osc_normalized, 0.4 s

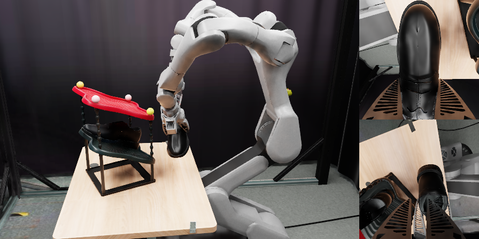R 393 -147 271, 15 25 -96, -96 25 -9, 36. L 367 -81 196, -19 -62 -76, 98 -18 -10, 92. Camera 504 1446 816, -9 -94 -34, -100 10 0

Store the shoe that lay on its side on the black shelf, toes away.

[0.020, 0.027, -0.106, 0.000, 0.000, 0.000, 0.37, 0.000, 0.000, 0.000, 0.000, 0.000, 0.000, 0.15]
